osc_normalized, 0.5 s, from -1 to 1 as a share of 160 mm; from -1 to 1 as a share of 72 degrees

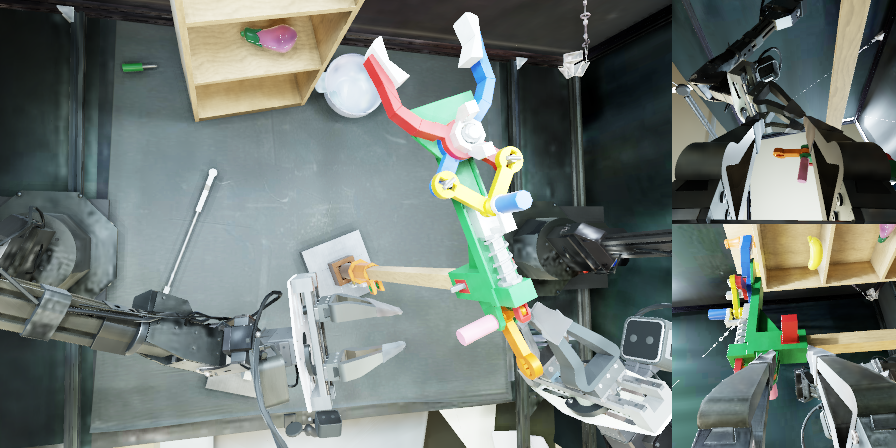R -62 -83 487, 80 60 -2, -4 1 -100, 23. L -90 9 375, 11 -90 42, 98 16 8, 32. Camera -4 200 850, 6 -26 -96, -1 -97 26

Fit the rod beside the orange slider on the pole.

[0.000, 0.000, 0.000, 0.000, 0.000, 0.000, 0.28, -0.310, 0.161, -0.675, 0.355, -0.036, -0.247, -0.07]
